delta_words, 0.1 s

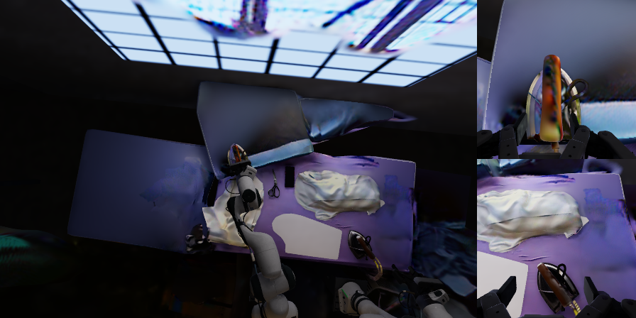R 902 1189 -530, 4 88 48, 99 2 -11, 89. L 10 1338 32, -12 88 46, 97 1 24, 62. Camera 1493, 0 100 5, 100 0 0

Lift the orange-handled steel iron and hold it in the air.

L left 4 down 23 away 16 tipaway 0 open 1
